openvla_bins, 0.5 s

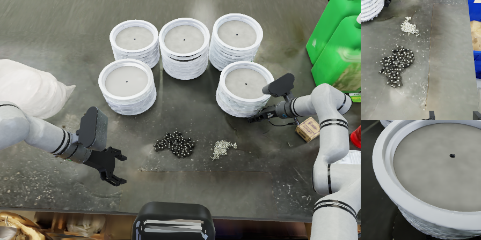R 280 -18 983, -32 9 94, 83 -46 32, 62. L -165 138 753, 49 43 76, 9 84 -53, 62. Camera 836, 1 -54 -84

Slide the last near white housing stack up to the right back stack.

128 128 128 128 128 128 255 128 128 128 128 128 128 255
